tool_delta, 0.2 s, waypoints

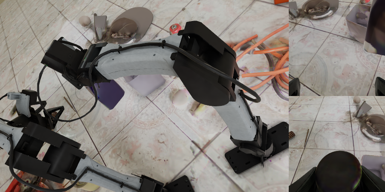R -428 363 478, -59 39 71, 77 -1 64, 48. L -588 411 402, 25 53 81, 89 21 -41, 84. Camera 708, -39 72 57, 88 48 0

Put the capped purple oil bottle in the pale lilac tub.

R531572530482501507473 L501500500499500501499
